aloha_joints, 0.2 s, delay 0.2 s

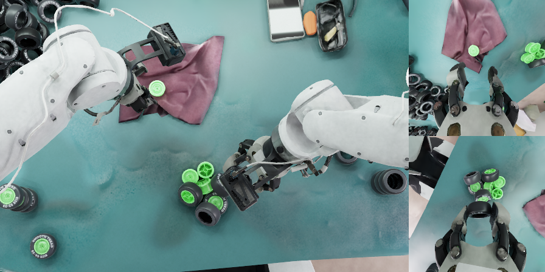R joints -10 -50 -24 -93 -58 -44 6, 274 -55 83, -30 54 -79, 87 49 0, 50. L joints 25 -59 -13 -78 31 -19 -62, 460 116 113, 11 -23 -97, -91 -42 0, 49. Camera 225 17 960, 16 -1 -99, -9 -100 0
[0.442, -1.033, -0.232, -1.368, 0.533, -0.332, -1.087, 0.40, -0.182, -0.877, -0.419, -1.631, -1.010, -0.763, 0.103, 0.42]

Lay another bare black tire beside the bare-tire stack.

[0.442, -1.033, -0.232, -1.368, 0.533, -0.332, -1.087, 0.41, -0.121, -0.582, -0.523, -2.053, -0.889, -0.503, 0.653, 0.29]
